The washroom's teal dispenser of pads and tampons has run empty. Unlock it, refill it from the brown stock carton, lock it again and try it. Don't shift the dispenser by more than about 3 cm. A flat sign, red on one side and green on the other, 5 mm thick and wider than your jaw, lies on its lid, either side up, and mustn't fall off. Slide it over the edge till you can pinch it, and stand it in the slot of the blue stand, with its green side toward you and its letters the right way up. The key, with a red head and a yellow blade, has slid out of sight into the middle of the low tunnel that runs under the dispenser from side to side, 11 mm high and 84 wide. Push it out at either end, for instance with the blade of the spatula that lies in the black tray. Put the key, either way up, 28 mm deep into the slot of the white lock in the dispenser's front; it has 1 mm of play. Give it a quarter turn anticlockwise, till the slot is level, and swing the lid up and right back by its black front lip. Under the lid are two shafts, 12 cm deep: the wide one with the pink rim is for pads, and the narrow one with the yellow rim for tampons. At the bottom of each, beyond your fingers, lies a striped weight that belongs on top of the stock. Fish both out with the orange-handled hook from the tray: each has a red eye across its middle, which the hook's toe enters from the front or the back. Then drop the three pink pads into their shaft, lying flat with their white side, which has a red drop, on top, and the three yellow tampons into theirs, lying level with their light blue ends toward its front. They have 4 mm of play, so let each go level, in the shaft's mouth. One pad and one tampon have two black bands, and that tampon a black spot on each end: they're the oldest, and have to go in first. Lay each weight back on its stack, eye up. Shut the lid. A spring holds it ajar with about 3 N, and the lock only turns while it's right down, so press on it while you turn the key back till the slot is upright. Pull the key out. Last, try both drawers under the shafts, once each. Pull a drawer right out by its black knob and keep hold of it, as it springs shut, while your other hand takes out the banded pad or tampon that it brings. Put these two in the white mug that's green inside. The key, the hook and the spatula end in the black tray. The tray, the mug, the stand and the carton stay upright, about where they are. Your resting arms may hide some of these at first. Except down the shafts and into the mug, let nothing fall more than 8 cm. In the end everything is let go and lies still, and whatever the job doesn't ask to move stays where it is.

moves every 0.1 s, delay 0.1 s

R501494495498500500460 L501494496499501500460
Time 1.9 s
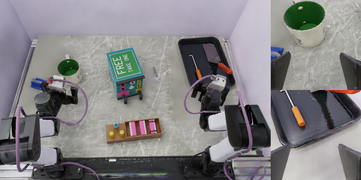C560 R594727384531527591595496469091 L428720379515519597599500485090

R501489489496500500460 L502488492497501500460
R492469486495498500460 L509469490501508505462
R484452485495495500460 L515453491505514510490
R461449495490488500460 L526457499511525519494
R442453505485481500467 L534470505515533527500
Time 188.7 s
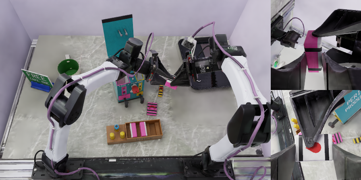C560 R541683367410542509530547583065 L541684367596525486529413540026

L500500500500500500524
L500500500500500500524
L495499499500501500523
L491498499
R502499501 L476498500500500503500
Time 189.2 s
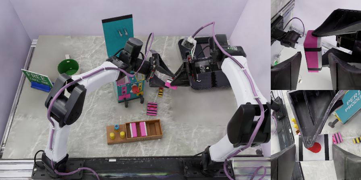C560 R541683367410542508530547583065 L541684367596525486529413540049

R503499501 L462499502500497506500
R500493508502497499490 L453513491501490522488
R496487516505493497490 L452531478501484537488
R480479532510487494490 L458553456504483555491
R466475543514481492490 L460571442506484567500
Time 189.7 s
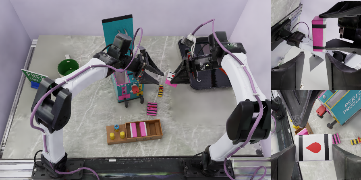C560 R540681371410542507528544585065 L529681366592540498538416538037

R448482542517477491490 L461589440511490575500
R439491538518475490490 L457598446516494579500
R434508524518475490490 L455599461522501576500
R430517516520475491490 L456597472526506573500
R430529503521477493490 L461590480521508561500
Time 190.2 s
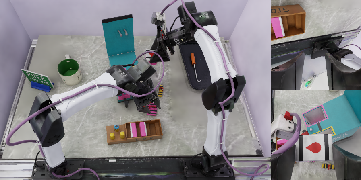C560 R516674389413548492501518598065 L524701341542590514586456527037

R430534497523478495490 L466578484516509550500
R444538489518483496490 L471550493510505533500
R453536492517486499490 L477528501506502521500
R474537497511492499490 L482515505504500513500
R489521503511497500490 L484512505503499511500
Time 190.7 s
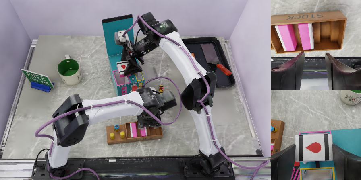C560 R490691382421555475474506596065 L520721333505597524599492513037

R499501507511500502490 L485513503502499510500
R502489507510501503490 L485514503502499510500
R503485507509501503490 L485513503501499510500
R503486506507501502490 L487513502501499509500
R503486505507500501490 L490511501500500507500
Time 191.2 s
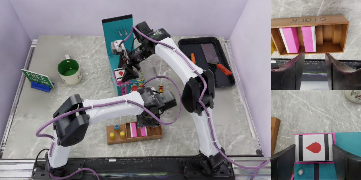C560 R488699382421556475472504596065 L518722334501596526599496513037

R503485504506500501490 L494506500500500504500
R503485504506500501490 L497501500
R504485504506501501490
R503485503505501501490
R502485502505500501490
